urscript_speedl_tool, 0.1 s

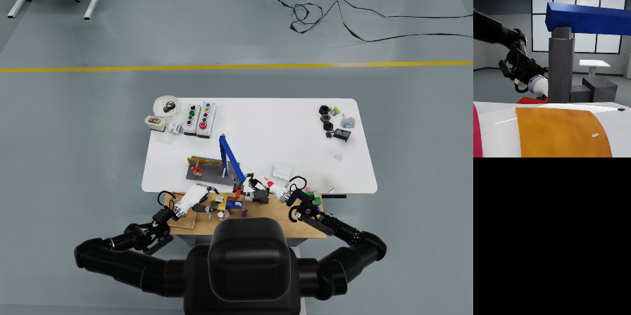R 13 950 334, -98 -9 -18, -18 -2 98, 31, tips -71 110 181, -80 170 200, -69 120 144, -87 119 134, -108 124 126. L -97 1064 311, 86 47 -18, 22 -3 98, 64, tips -1 129 174, 1 212 182, 17 144 132, 32 153 122, 53 161 116. Camera 1237, 0 90 44, 100 1 0

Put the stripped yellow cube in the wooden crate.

speedl(in_tool([0.000, 0.000, 0.000, 0.00, 0.00, 0.00]), a=5) # right
rq_move(217) # right
set_thumb([0.000, 0.000, 0.000]) # right
set_index([0.000, 0.000, 0.000]) # right
set_middle([0.000, 0.000, 0.000]) # right
set_ring([0.000, 0.000, 0.000]) # right
set_little([0.000, 0.000, 0.000]) # right
speedl(in_tool([0.052, -0.017, -0.033, 0.00, 0.00, 0.00]), a=5) # left
rq_move(123) # left
set_thumb([0.000, 0.000, 0.000]) # left
set_index([0.000, 0.000, 0.000]) # left
set_middle([0.000, 0.000, 0.000]) # left
set_ring([0.000, 0.000, 0.000]) # left
set_little([0.000, 0.000, 0.000]) # left
